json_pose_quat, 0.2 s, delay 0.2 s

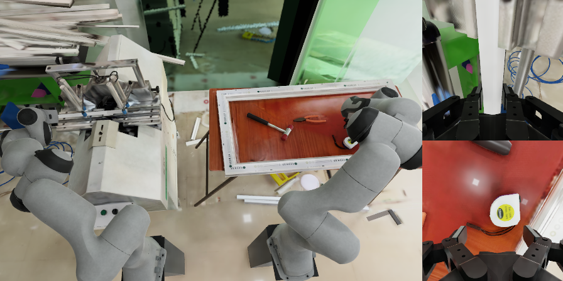R 485 -759 99, 0 1 -100, -92 -39 0, 81. L 706 852 158, 53 38 -76, -82 0 -58, 26. Camera -116 11 1231, 49 -2 -87, -9 -100 -2
{"right": {"position": [0.485, -0.759, 0.099], "rotation": [0.002, -0.834, 0.551, 0.002], "gripper": 0.081}, "left": {"position": [0.706, 0.852, 0.158], "rotation": [0.339, -0.703, 0.620, -0.080], "gripper": 0.026}}

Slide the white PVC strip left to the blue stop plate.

{"right": {"position": [0.503, -0.699, 0.100], "rotation": [0.002, -0.784, 0.620, 0.002], "gripper": 0.050}, "left": {"position": [0.706, 0.868, 0.158], "rotation": [0.338, -0.704, 0.620, -0.080], "gripper": 0.000}}
